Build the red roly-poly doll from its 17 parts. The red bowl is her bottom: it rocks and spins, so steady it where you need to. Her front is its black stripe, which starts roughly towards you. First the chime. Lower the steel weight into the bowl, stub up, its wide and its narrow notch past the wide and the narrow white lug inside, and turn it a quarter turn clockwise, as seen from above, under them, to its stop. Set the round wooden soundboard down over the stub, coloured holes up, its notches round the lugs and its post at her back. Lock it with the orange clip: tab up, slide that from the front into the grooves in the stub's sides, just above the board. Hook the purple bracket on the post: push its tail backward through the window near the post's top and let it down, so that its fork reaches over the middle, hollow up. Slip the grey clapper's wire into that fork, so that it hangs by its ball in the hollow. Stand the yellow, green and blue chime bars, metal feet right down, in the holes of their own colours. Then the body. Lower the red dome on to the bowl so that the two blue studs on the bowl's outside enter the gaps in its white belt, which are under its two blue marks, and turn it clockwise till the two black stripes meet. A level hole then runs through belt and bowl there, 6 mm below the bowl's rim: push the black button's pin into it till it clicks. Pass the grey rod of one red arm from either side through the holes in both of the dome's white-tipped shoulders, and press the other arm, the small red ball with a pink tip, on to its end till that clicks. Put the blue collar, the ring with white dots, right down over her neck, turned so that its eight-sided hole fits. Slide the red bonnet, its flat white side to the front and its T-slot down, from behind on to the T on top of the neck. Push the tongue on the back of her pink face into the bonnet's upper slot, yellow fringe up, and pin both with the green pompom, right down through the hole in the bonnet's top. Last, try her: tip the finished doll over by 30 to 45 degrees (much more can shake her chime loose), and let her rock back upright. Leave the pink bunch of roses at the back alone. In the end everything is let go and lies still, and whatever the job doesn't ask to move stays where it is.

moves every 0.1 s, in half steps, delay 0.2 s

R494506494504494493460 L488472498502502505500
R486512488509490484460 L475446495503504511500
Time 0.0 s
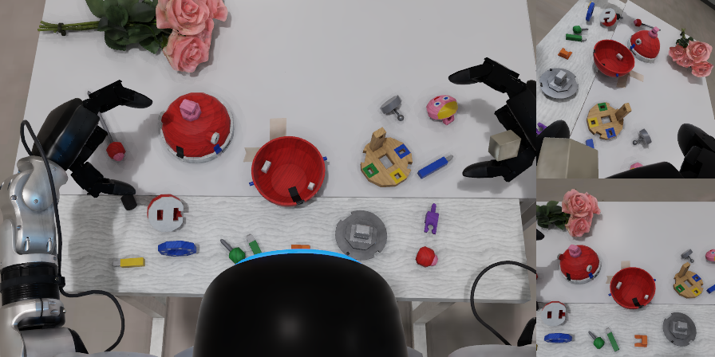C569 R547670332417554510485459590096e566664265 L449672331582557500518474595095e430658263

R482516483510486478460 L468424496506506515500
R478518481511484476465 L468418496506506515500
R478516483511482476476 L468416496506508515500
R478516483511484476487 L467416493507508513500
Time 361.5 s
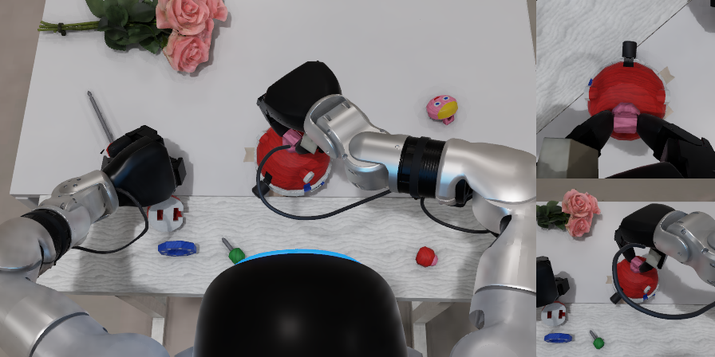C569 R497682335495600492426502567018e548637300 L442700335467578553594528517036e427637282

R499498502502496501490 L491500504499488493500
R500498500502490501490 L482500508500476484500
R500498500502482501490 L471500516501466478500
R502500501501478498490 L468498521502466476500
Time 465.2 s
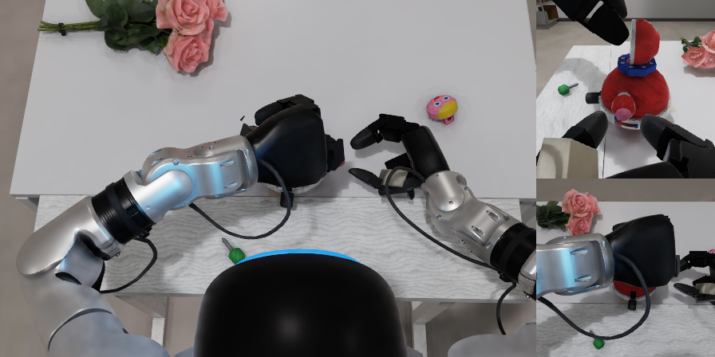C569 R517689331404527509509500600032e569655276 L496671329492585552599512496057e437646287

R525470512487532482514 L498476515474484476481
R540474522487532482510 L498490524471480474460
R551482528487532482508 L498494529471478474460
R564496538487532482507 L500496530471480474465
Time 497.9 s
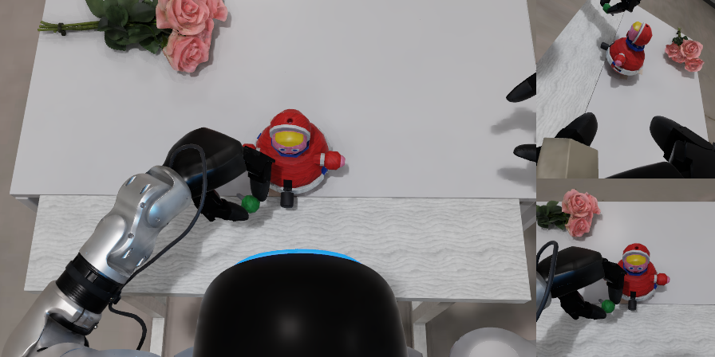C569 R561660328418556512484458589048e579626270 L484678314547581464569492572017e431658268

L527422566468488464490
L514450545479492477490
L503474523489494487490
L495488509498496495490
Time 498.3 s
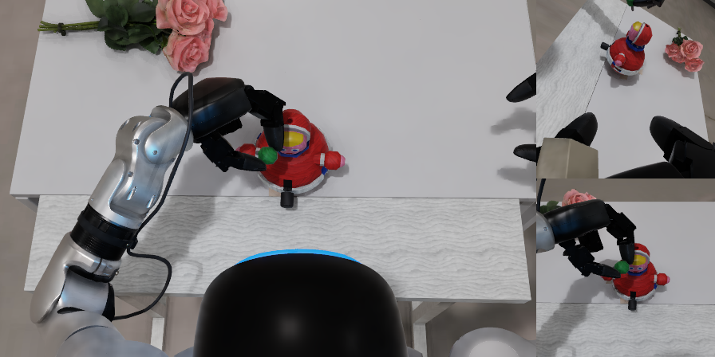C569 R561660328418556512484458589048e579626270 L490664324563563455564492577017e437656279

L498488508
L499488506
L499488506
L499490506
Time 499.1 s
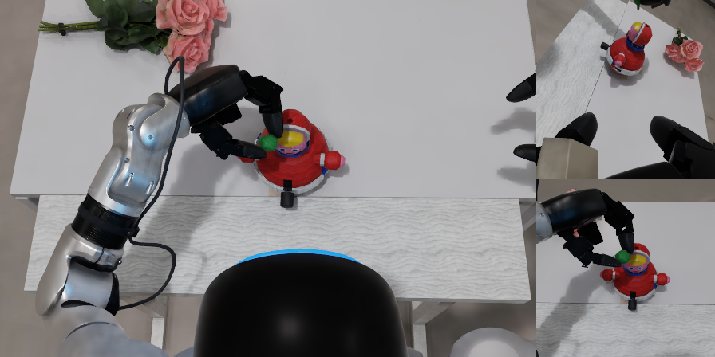C569 R561660328418556512484458589049e579626270 L490662326566559454561492579017e438655281

hold
L506492510490500490490
L511486518482496479490
L513484526474494469490
L512484527472492468490
L514484533472494468490
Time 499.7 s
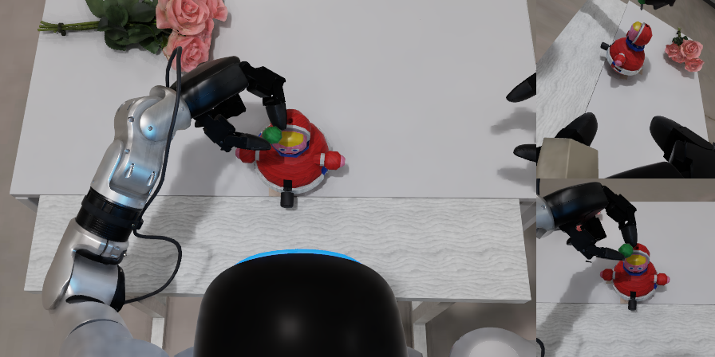C569 R561660328418556512484458589049e579626270 L491660328570554453560491579017e440655283

L515486531473494471490
L511492522479496479490
L509498517481496480490
L509502517481496480490
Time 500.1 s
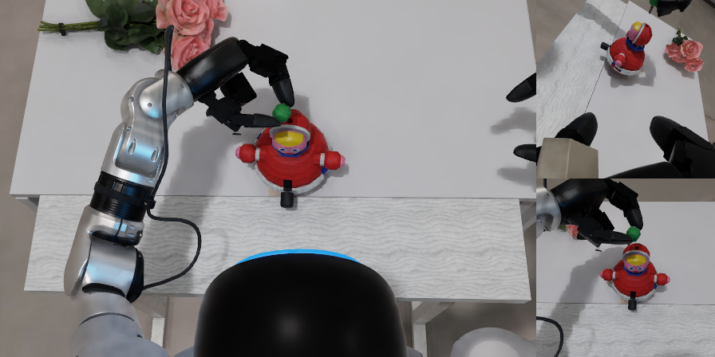C569 R561660328418556512484458589049e579626270 L494657334581529449555493583017e445655286

L510502515481498480490
L506508510484498484490
L503512504485498485490
L503516502488498484490
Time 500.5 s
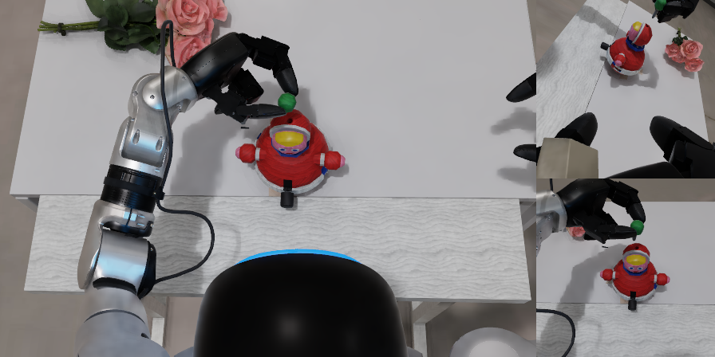C569 R561660328418556512484458589049e579626270 L495657337585514449552496585017e449655288

L503518499488498484490
L503514499490500490490
L502508497494502494490
L502504497
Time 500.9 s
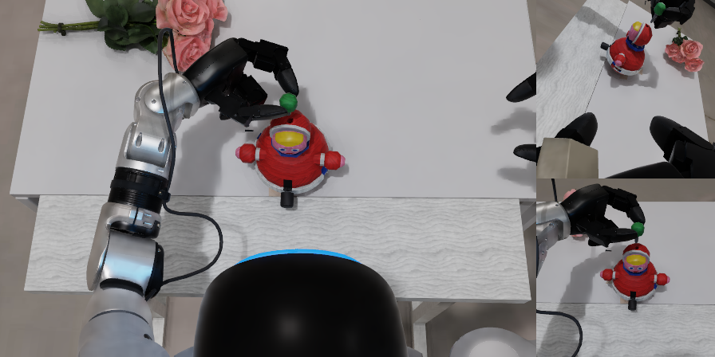C569 R561660328418556512484458589049e579626270 L496659337587503451550497587017e450656288

L505502496
L505502496
L505500496
L504500497
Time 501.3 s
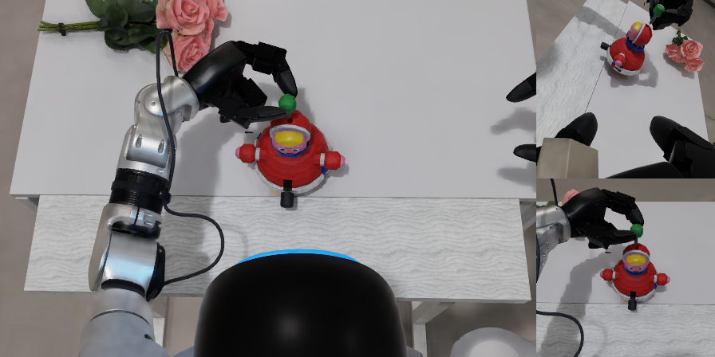C569 R561660328418556512484458589049e579626270 L495660338587501451549498587017e451656288

L504500497
hold
hold
hold
hold
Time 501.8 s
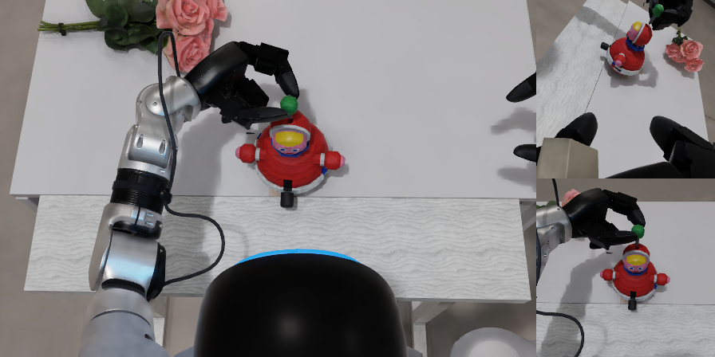C569 R561660328418556512484458589049e579626270 L496660337586500450550498586017e451656288

L500500500
L497500501
L497504501
L497508501
L497510501
L500510500
L500510500
L500512500
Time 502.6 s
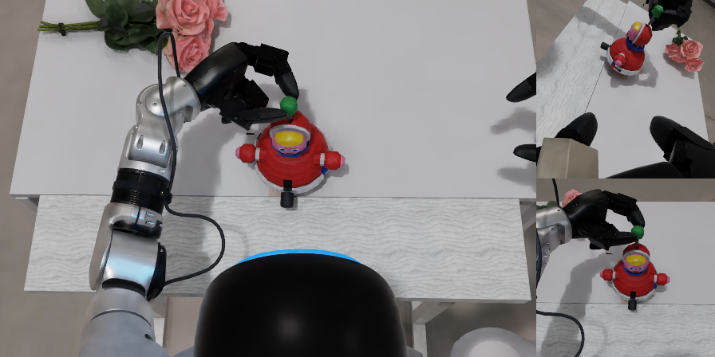C569 R561660328418556512484458589049e579626270 L496661337586500449551498586017e451656288

L497512501
L497512501
L497512501
L500512500
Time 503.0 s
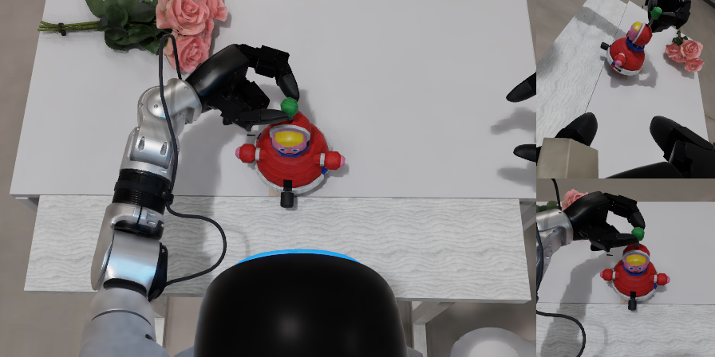C569 R561660328418556512484458589049e579626270 L496662337586500449551498586017e451656288

L500512500
L498512499
L498512499
L498512499
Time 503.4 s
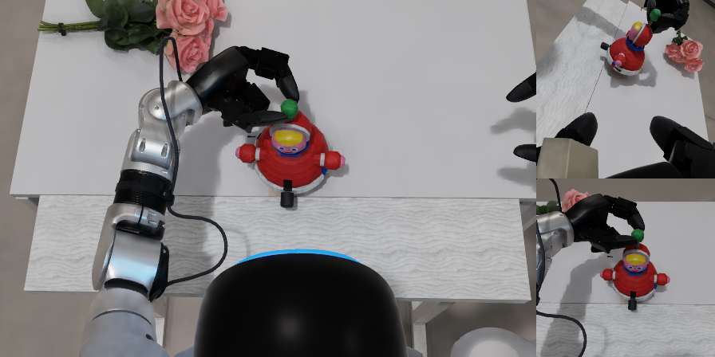C569 R561660328418556512484458589049e579626270 L496663337586499449551497586017e452656288

L498514499
L498514499
L498514499
L498514499
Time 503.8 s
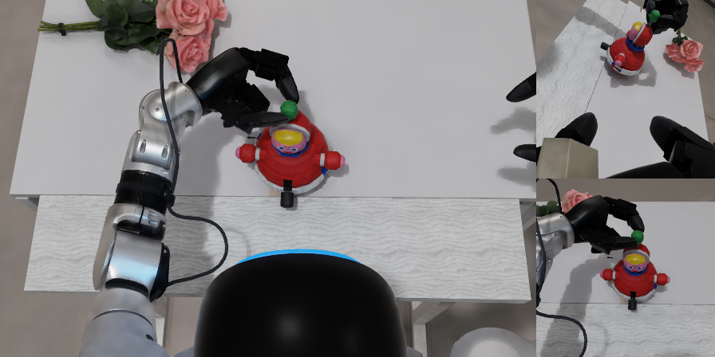C569 R561660328418556512484458589049e579626270 L496664337586499449551497586017e452657288

L498516499
L500516500
L498518499
L500500500500500500490
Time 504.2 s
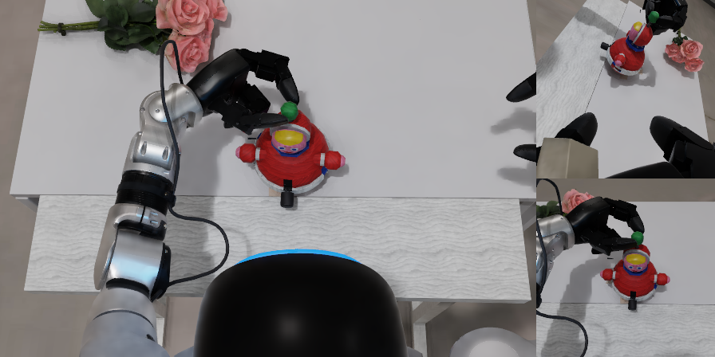C569 R561660328418556512484458589049e579626270 L496664337586499449551496586017e452657288

hold
hold
hold
hold
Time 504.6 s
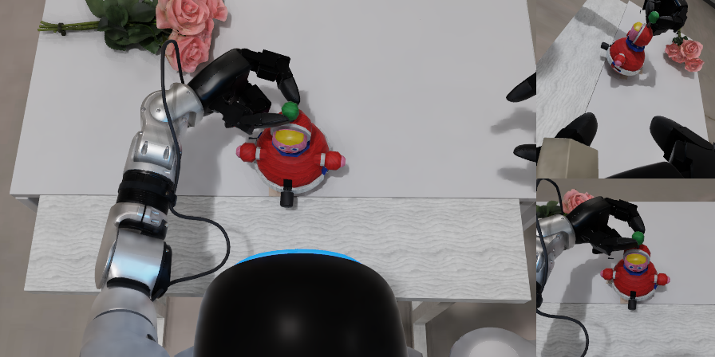C569 R561660328418556512484458589049e579626270 L496664337586499449551496586017e452656288

L497502501498498503490
L496500500497496505490
L497502501497496505490
L497506501
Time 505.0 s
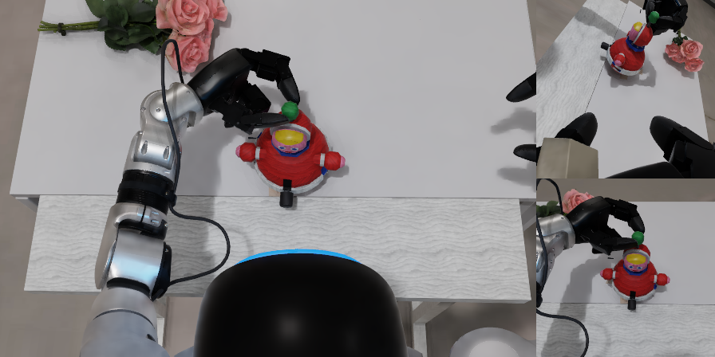C569 R561660328418556512484458589049e579626270 L496664337586500449551496586017e452657288

L497510501
L497510501
L498510499
L500512500
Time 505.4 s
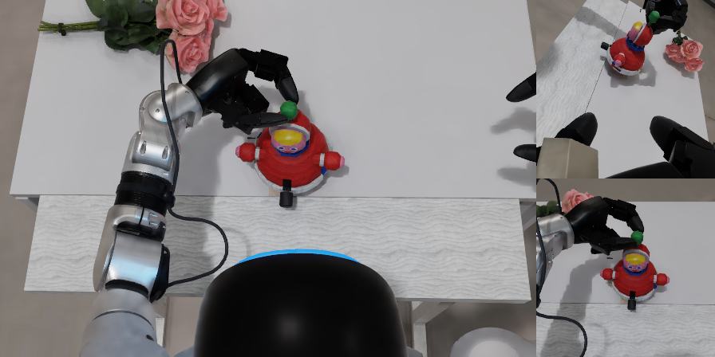C569 R561660328418556512484458589049e579626270 L495664337587500450550497587017e452657288

L500512500
L500512500
L498510499
L498510499
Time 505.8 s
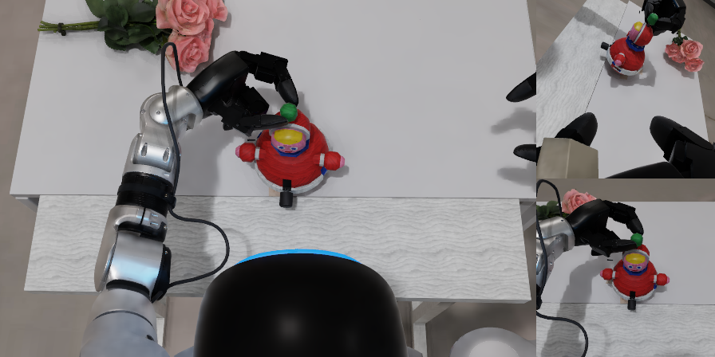C569 R561660328418556512484458589049e579626270 L495665337587500450549498587017e452657288

L500510500
L500512500
L500512500
L500510500
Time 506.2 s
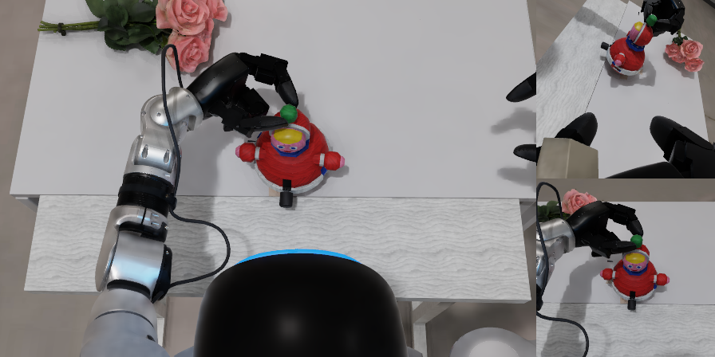C569 R561660328418556512484458589049e579626270 L495666337587500451549498587017e452657288

L500510500
L500510500
L498510499
L498512499
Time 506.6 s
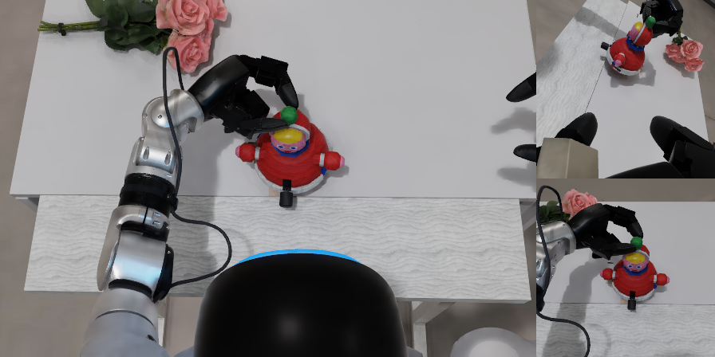C569 R561660328418556512484458589049e579626270 L495667337587500450550497587017e453657288

L498512499
L497512501
L500500500500500500490
hold
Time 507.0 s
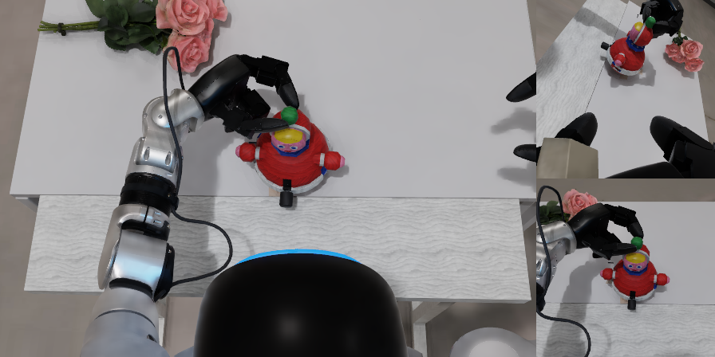C569 R561660328418556512484458589049e579626270 L496667337586500450550496586017e453657288

hold
hold
hold
L500504500
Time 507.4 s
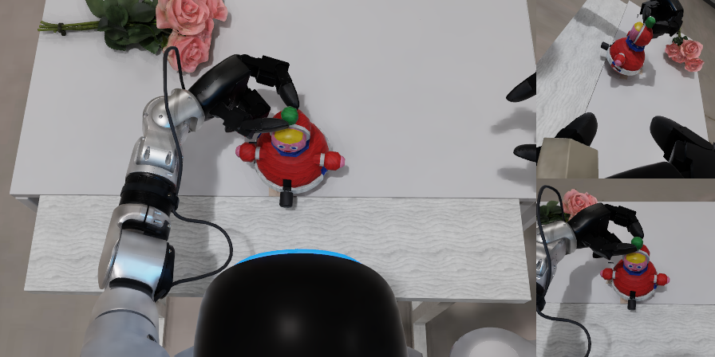C569 R561660328418556512484458589049e579626270 L496667337586500450550496586017e453657288

L500504500
L500506500
L500506500
L500508500
L500500500500500500490
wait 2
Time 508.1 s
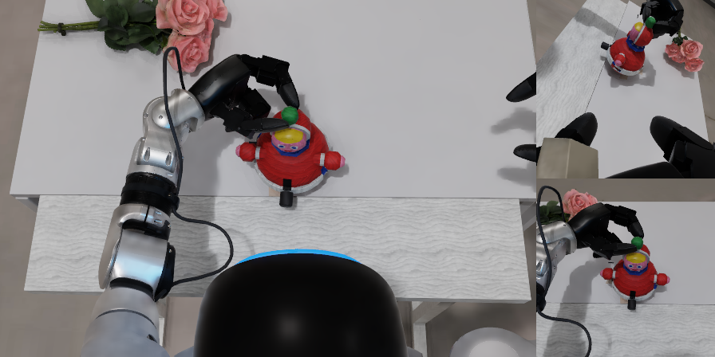C569 R561660328418556512484458589049e579626270 L496667337586501450550495586017e453657288

hold
L500500500500500500519
L500500500500500500519
L494502503500500500515
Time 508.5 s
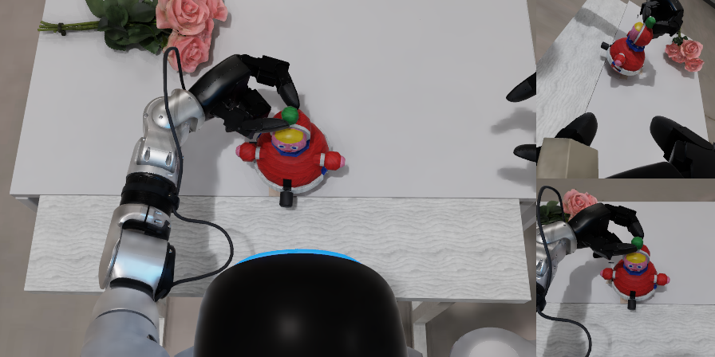C569 R561660328418556512484458589049e579626270 L496667337586500450550495586017e453657288

L487500507500500500510
L481500510500500500507
L482496513503500499506
L484496512503500499505
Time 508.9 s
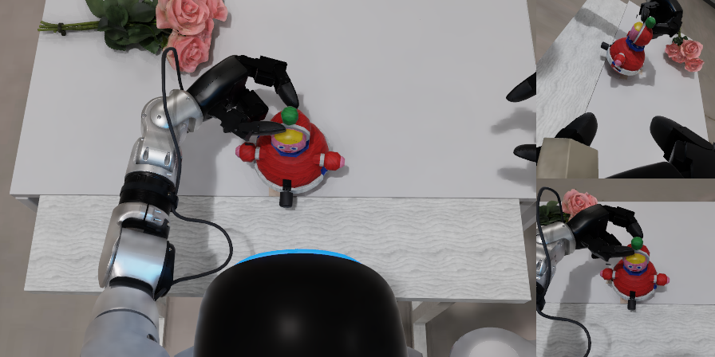C569 R561660328418556512484458589049e579626270 L495668338587501450550496586025e453656289

L485496510501500498505
L483496509501500498505
L483496509
L483496509
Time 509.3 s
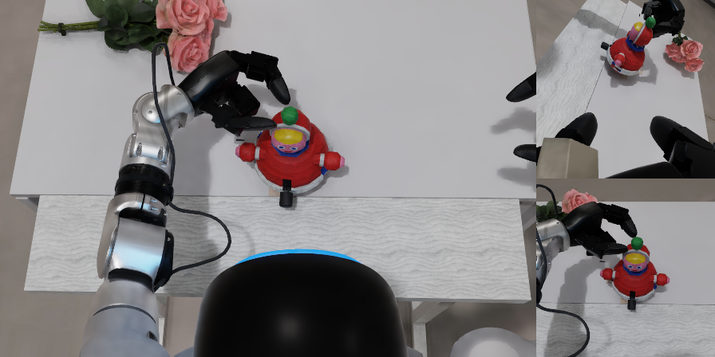C569 R561660328418556512484458589049e579626270 L492668340587501450550496586026e454654291

L490496506
L494498503
L497496501
L499496502
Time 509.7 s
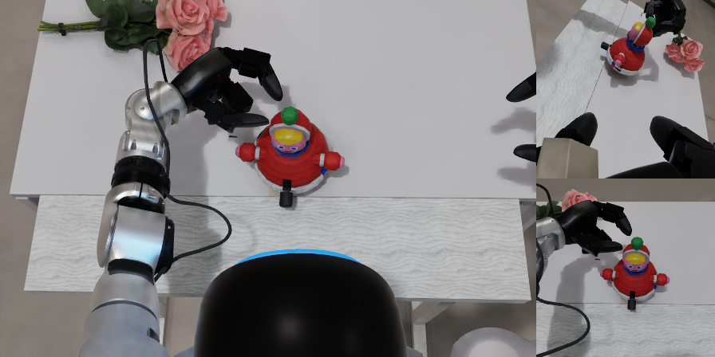C569 R561660328418556512484458589049e579626270 L490668341587500450550496587026e454651293

L502494501
L500496500
L500496500
hold
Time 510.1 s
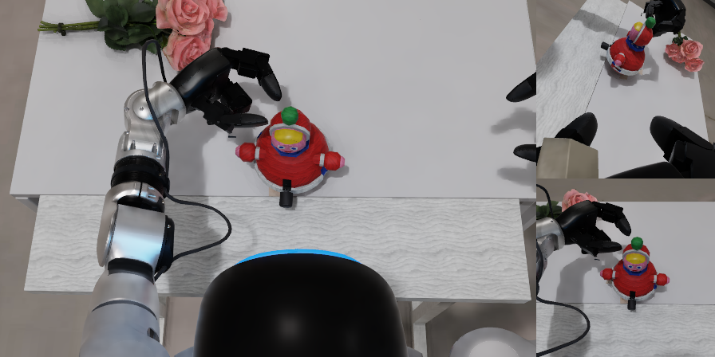C569 R561660328418556512484458589049e579626270 L490668341587501450550495587026e454651293

hold
hold
L494494503502494513540
L490490506505486524540
